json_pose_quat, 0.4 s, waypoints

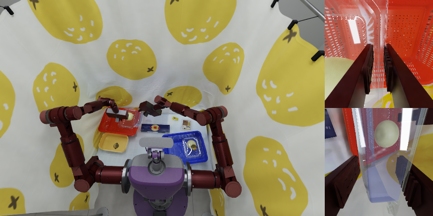R 509 168 268, 19 69 -70, 5 70 71, 41. L 474 362 185, 9 7 -99, 8 99 8, 11. Camera -116 -42 1310, 54 3 -84, 4 -100 -1
{"right": {"position": [0.509, 0.168, 0.268], "rotation": [0.076, 0.060, 0.919, 0.382], "gripper": 0.041}, "left": {"position": [0.474, 0.362, 0.185], "rotation": [0.042, 0.042, 0.998, 0.038], "gripper": 0.011}}

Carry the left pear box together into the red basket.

{"right": {"position": [0.510, 0.184, 0.252], "rotation": [0.077, 0.065, 0.915, 0.390], "gripper": 0.036}, "left": {"position": [0.477, 0.380, 0.170], "rotation": [0.041, 0.049, 0.997, 0.042], "gripper": 0.005}}
